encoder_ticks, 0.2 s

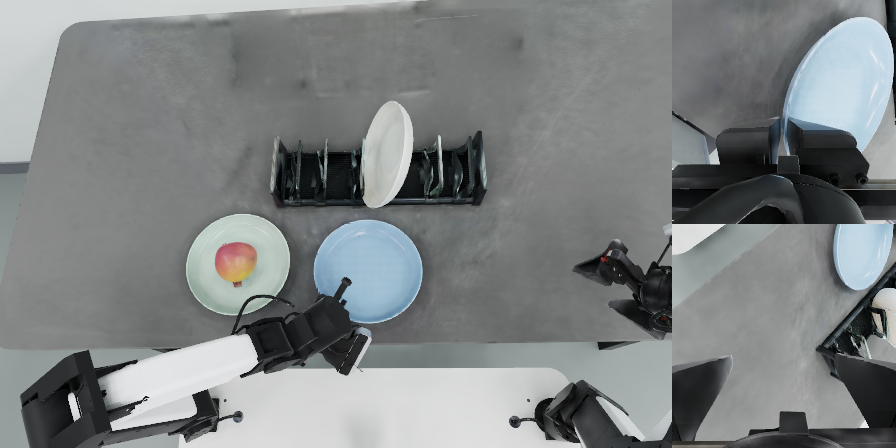R joints -37 68 63 -88 -34 -4, 183 -321 176, 29 48 -83, 46 69 56, 87. L joints -63 77 34 -19 -15 67, 176 67 26, 42 -29 -86, 70 -50 51, 5. Camera -1 0 916, 36 8 -93, 2 -100 -7
1622,2822,2766,1046,1660,1999,87,1332,2922,2432,1830,1881,2808,5

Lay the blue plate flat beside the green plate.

1622,2822,2766,1046,1660,1999,88,1348,2935,2427,1861,1894,2825,0
